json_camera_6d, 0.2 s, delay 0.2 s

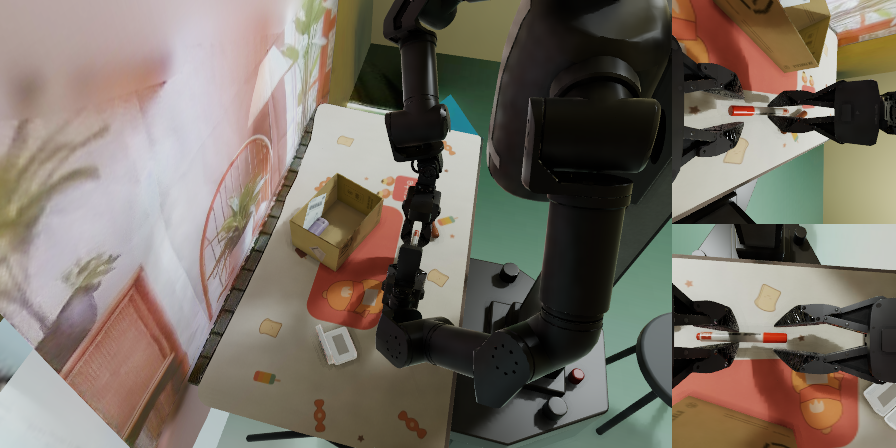R 197 54 1286, -5 76 64, -97 -20 15, 15. L 177 111 1245, 23 -30 93, 96 21 -17, 34. Camera 1093, 0 -61 -79
{"right": {"position": [0.197, 0.054, 1.286], "rotation": [-0.245, 0.615, -0.749, -0.968, -0.197, 0.155], "gripper": 0.015}, "left": {"position": [0.177, 0.111, 1.245], "rotation": [0.148, -0.930, -0.335, 0.963, 0.213, -0.167], "gripper": 0.034}}

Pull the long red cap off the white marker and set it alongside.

{"right": {"position": [0.197, 0.054, 1.286], "rotation": [-0.244, 0.616, -0.749, -0.968, -0.197, 0.154], "gripper": 0.000}, "left": {"position": [0.180, 0.106, 1.255], "rotation": [0.155, -0.929, -0.337, 0.959, 0.223, -0.174], "gripper": 0.031}}
